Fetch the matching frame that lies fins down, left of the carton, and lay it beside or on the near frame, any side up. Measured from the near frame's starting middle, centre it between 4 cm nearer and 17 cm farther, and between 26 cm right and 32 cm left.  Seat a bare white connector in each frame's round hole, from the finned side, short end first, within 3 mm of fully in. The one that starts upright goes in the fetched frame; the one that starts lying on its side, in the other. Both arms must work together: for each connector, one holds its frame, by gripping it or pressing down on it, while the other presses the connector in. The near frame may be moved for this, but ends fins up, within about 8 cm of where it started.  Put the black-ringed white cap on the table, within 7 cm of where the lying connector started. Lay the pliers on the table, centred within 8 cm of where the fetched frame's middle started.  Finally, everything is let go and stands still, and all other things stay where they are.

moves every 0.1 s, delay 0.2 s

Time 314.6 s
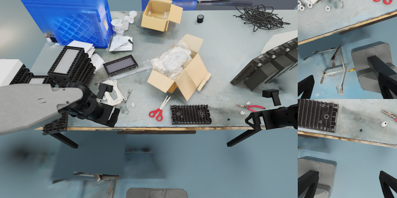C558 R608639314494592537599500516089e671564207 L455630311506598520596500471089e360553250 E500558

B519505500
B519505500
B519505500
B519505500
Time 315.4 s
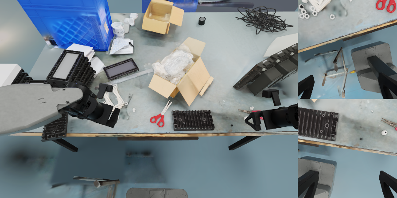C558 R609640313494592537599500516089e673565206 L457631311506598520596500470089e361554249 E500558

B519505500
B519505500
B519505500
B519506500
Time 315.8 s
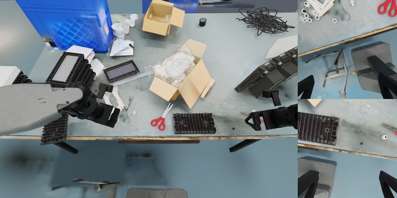C558 R608641314494592537599500517089e672567207 L456633311506598520596500471089e360555248 E500558

B519506500
B519506500
B519505500
B520505500
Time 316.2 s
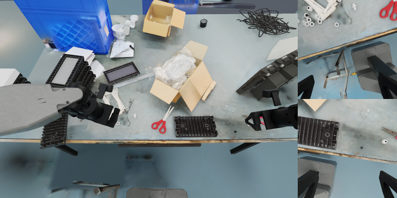C558 R610641316494592537599500516089e673567209 L457633313506598520596500471089e362555252 E500558

B520505500
B520505500
B519505500
B519505500
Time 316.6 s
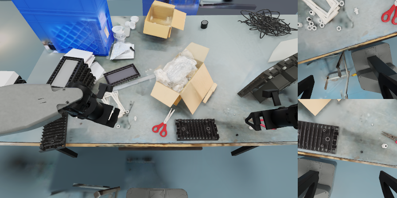C558 R610640316494592538599500515089e673565208 L458631314507598520595500470089e362554253 E500558

B519506500
B519506500
B519506500
B519505500
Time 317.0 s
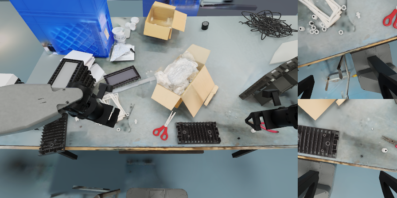C558 R610639314493592537599500517089e674565207 L458631310506598520596500471089e363553248 E500558

B519505500
B519505500
B520505500
B520506500
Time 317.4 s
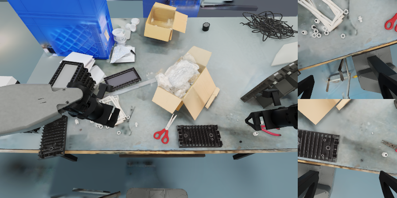C557 R612638319494592537599500516089e675563212 L459630317506598520596500470089e363552255 E500558

B520506500
B519506500
B519505500
B519505500
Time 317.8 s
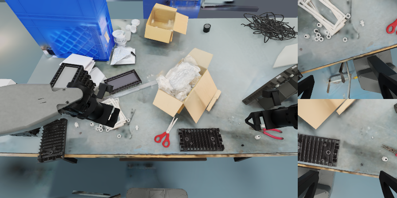C557 R608639317493592537599500517089e672564210 L456631314506598520596500471089e361553252 E500558

B519505500
B519505500
B519506500
B519506500
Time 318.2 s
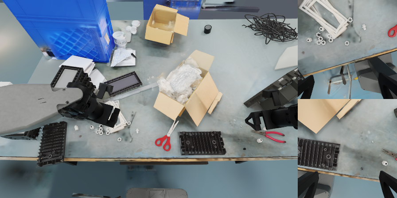C558 R609637314494592537599500516089e672562207 L456629311506598520596500471089e361551249 E500558

B520506500
B520505500
B520505500
B519505500
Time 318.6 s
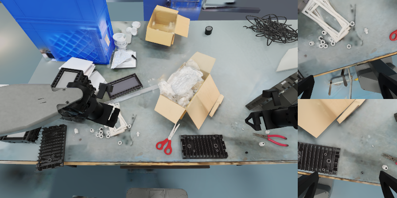C558 R608641315494592537599500516089e671566208 L456633313506598520596500470089e360555251 E500558

B519505500
B519505500
B519506500
B519506500
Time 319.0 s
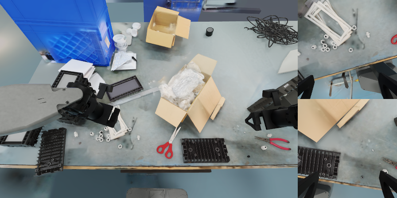C558 R611639314494592538599500516089e674564206 L459631312507598520595500470089e363553251 E500558

B519506500
B519505500
B520505500
B520505500
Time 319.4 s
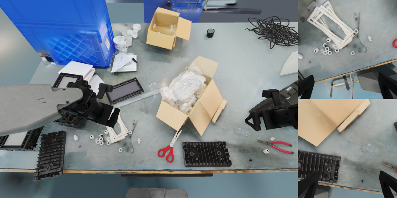C558 R608639311494592537599500516089e671564203 L455631308506598520596500470089e359553247 E500558

B520505500
B519506500
B519506500
B519506500
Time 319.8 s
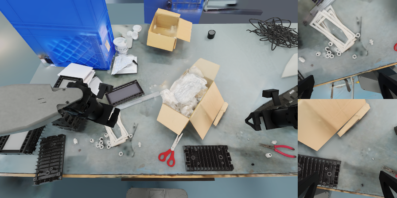C558 R612640312494592537599500516089e675566204 L459632309506598520596500471089e363554247 E500558

B519505500
B519505500
B519505500
B519505500
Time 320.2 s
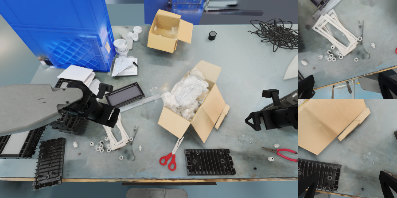C557 R611640316494592537599500516089e674565209 L459631313506598520596500471089e363554251 E500558

B520505500
B520505500
B520506500
B515505500
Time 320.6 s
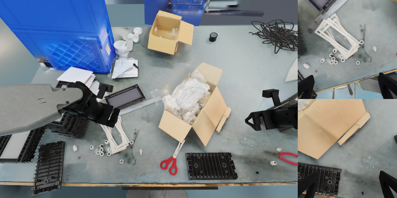C557 R616636318494592537599500516089e680561211 L464628315506598520596500471089e368550253 E500558

B509504500
B505502500
hold
hold
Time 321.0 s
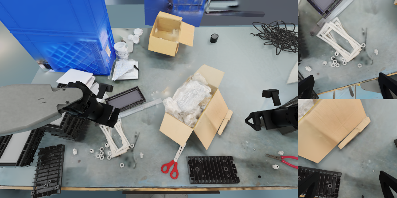C557 R609639313494592537599500516089e673564206 L457631310506598520596500471089e361553248 E500558

hold
hold
R507507494503494501460 L505507498500501494460
R514514489506488502460 L510516495500502488460
R521525483508485503463e486535441 L507522493500501487462
